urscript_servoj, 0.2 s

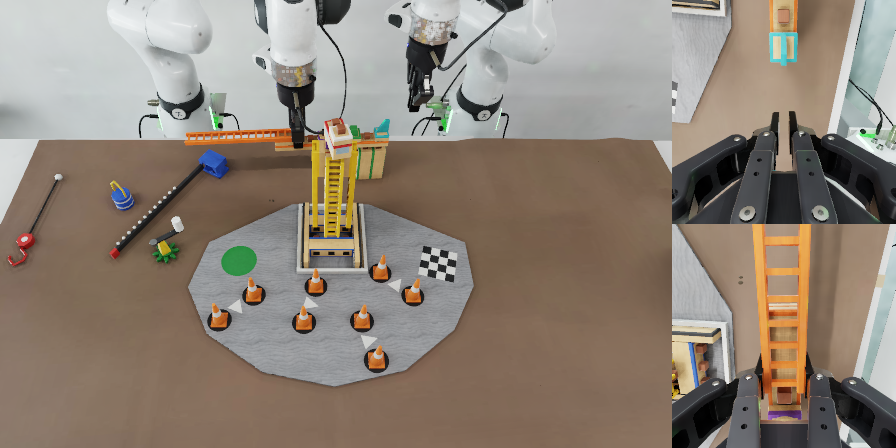R joints -23 -51 66 -143 48 109 100, 267 -84 135, 1 0 -100, -100 -6 -1, 32. L joints -46 -40 -1 -149 -1 111 42, 248 166 216, 0 -1 -100, -100 -7 0, 11. Camera 1055 -45 890, -59 4 -81, 3 100 3
servoj([-0.4049, -0.8886, 1.1434, -2.4889, 0.8342, 1.8979, 1.7521]) # right
rq_move(162) # right
servoj([-0.8060, -0.6898, -0.0243, -2.6077, -0.0220, 1.9458, 0.7265]) # left
rq_move(222) # left

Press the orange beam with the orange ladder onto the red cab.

servoj([-0.4047, -0.8863, 1.1456, -2.4938, 0.8422, 1.8959, 1.7479]) # right
rq_move(254) # right
servoj([-0.8057, -0.6864, -0.0242, -2.6059, -0.0224, 1.9426, 0.7254]) # left
rq_move(224) # left
